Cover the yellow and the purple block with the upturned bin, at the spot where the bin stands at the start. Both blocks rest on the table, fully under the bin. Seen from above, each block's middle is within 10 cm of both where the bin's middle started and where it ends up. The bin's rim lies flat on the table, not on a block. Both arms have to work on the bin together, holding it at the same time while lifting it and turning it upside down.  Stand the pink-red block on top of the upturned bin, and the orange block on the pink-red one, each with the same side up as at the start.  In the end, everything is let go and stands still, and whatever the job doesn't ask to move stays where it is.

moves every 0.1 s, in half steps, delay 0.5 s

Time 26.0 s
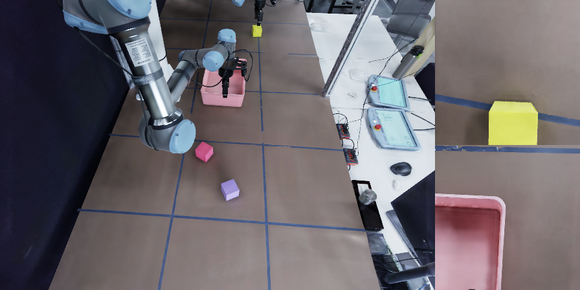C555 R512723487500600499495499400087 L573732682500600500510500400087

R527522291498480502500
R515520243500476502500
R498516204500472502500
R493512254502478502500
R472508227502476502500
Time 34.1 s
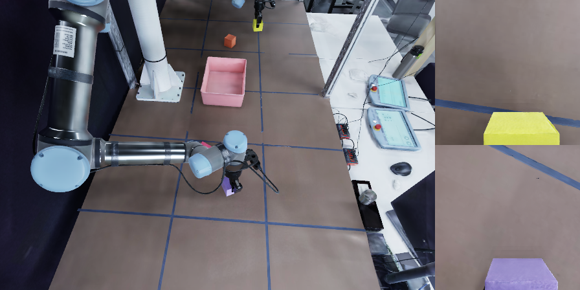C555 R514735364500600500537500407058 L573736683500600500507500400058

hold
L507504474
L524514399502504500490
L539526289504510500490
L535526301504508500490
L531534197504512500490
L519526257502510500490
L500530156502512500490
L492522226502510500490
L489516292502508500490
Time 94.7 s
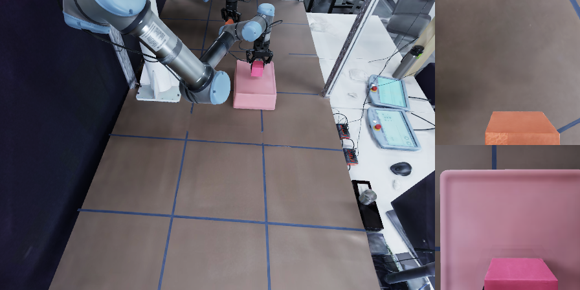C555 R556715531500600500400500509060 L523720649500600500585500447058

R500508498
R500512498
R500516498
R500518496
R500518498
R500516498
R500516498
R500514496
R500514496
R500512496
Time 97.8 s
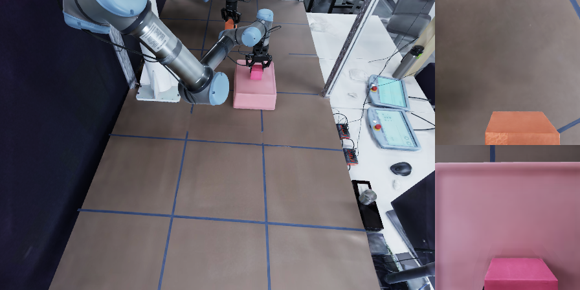C555 R556722531500600500400500508060 L523720649500600500585500447058

R500474500500500500507
R500462500
R502454500
R504448502
R504444504
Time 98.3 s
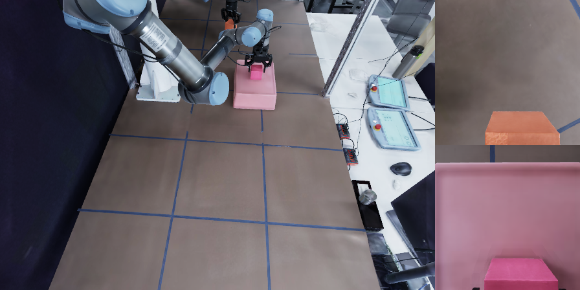C555 R556722531500600500400500509083 L523720649500600500585500447058

R502444504
R502444504
R502446504
R502446504
R502456502
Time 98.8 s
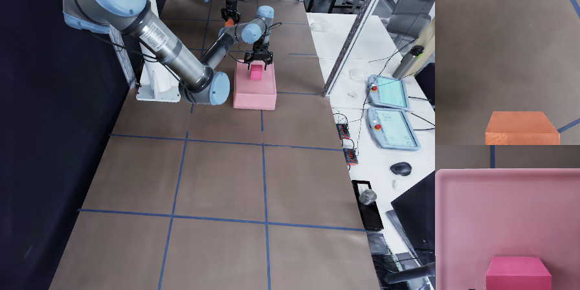C555 R555717530500600499400500509087 L523720649500600500585500447058

R502468502
R502478502
R502486504
R502490504
R502492504
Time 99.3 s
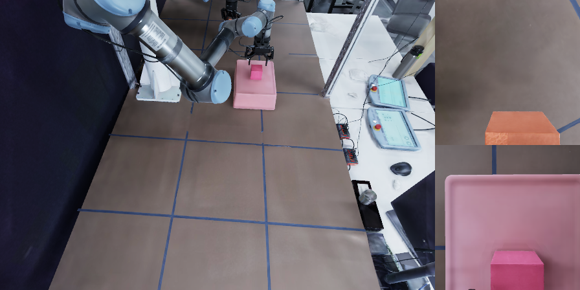C555 R555710530500600499400500509087 L523720649500600500585500447058

R502496502
hold
hold
hold
hold
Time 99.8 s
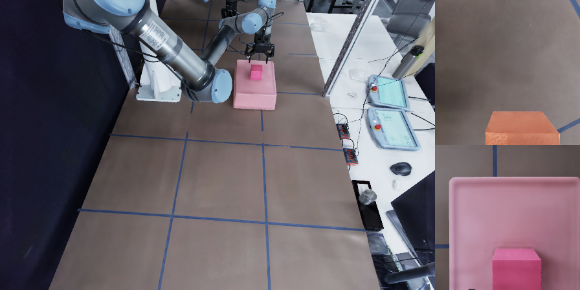C555 R556707530500600500400500509087 L523720649500600500585500447058

R499502480
R497498428
R491490354
R476480275
R477482303
R458468261
R437454238
R444460288
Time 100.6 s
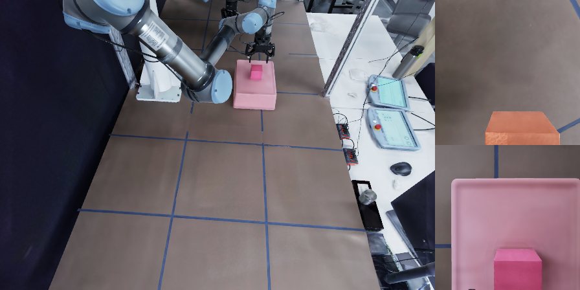C555 R556706528500600500400500508087 L523720649500600500585500447058

R428450280
R421448301
R428452332
R444464380
R463478425
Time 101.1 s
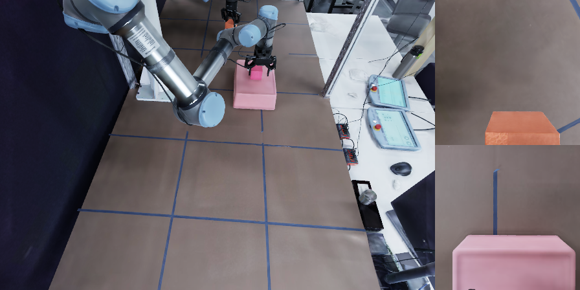C555 R552702495500600500400500508087 L523720649500600500585500447058

R479490461
R489496480
R494500490
R496500494
R498500496
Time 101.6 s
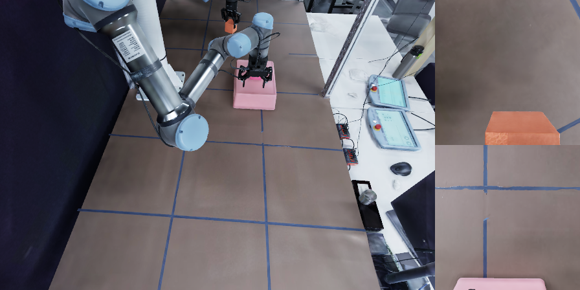C555 R542695468500600500400500508087 L523720649500600500585500447058

hold
hold
hold
hold
hold
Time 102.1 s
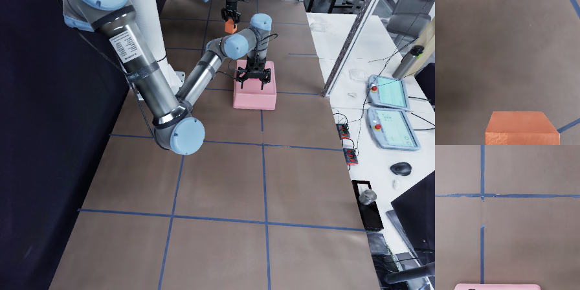C555 R540694465500600500400500508087 L523720649500600500585500447058

L506502494
L517506477500496500490
L534512451500492500490
L557518416500488500490
L578522377500484500490
L594520337500478500490
L607512298502474500490
L614498262502470500490
L587494309500478500490
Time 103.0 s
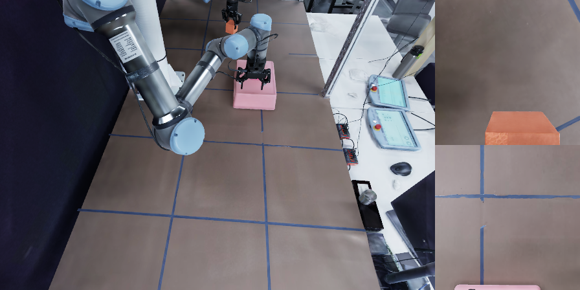C555 R540694464500600500400500509087 L525721646500600500585500448058

L585478287500476500490
L580460265500474500490
L561464310500478500490
L560444282500476500490
L554424262500474500490
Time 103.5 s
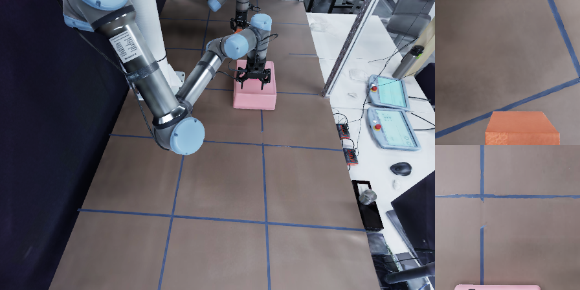C555 R540694465500600500400500509087 L539723621500600500591500458058

L539436308500480500490
L535416289500478500490
L526400281500476500490
L518384271500474500490
L512404319500480500490
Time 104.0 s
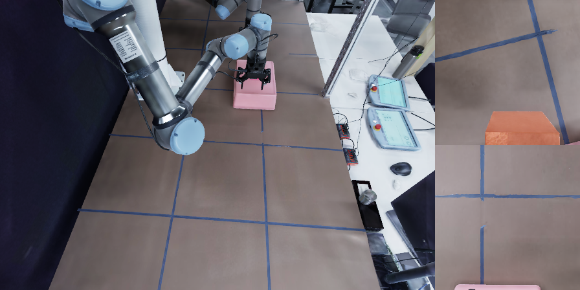C555 R540694465500600500400500509087 L551719590500600500595500469058

L504400330500482500490
L497404350500484500490
L493408366500484500490
L492426394500488500490
L493448428500492500490
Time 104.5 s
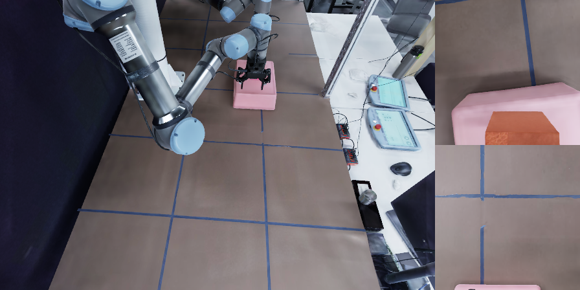C555 R540694465500600500400500509087 L556706557500600500598500481058

L497470458
L497484478
L498492488
L498496494
L500498496
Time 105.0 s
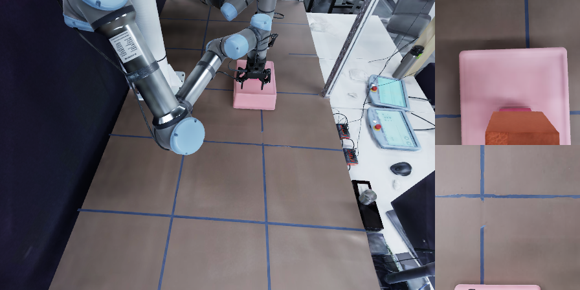C555 R540694465500600500400500509087 L556692535500600500599500490058

hold
hold
hold
hold
hold
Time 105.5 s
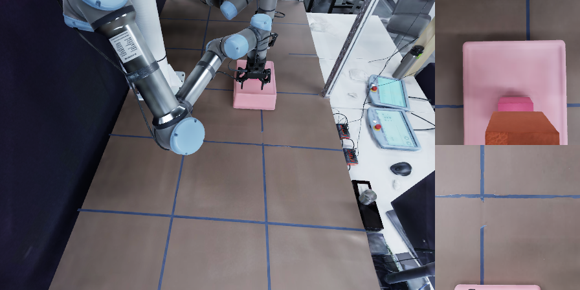C555 R540694464500600500400500509087 L556689531500600500600500491058

L500512500
L502524498
L502536498500498500490
L502544498
L504546500
L504544498500496500490
L504542500
L502538500
L502536500
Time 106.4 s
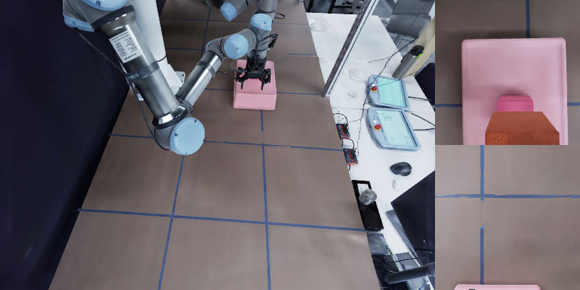C555 R540694465500600500400500509087 L556691530500600500600500491058

L502532500
L502526500
L502524502
L502522502
L500522502
